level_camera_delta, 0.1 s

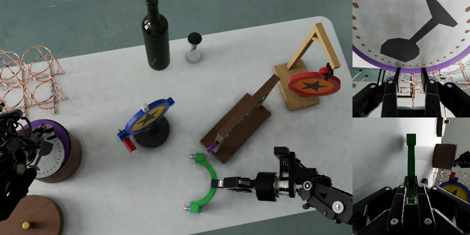R 111 972 109, -91 41 9, -41 -91 4, 13. L -369 881 237, -16 84 52, -95 0 -30, 36. Camera 1011, 0 96 30, 100 0 0

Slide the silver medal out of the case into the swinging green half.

R500500500500500500487 L502499484500500500499
